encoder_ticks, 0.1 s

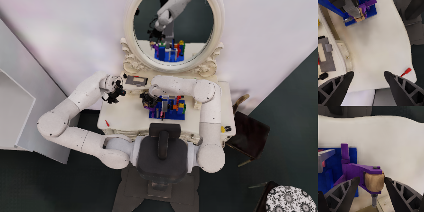R joints 25 -89 -42 -83 18 -23 35, 408 116 120, 0 30 -95, 0 95 30, 46. L joints -69 -23 67 -113 -24 13 -67, 387 291 231, 19 -10 -98, -94 28 -21, 56. Camera -199 12 1242, 47 2 -88, 6 -100 1
2330,1032,1572,1108,2253,1786,2445,46,1260,1781,2815,757,1780,2196,1283,56

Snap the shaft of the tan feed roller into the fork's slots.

2385,1068,1591,1075,2283,1762,2474,47,1260,1781,2815,757,1780,2196,1283,56
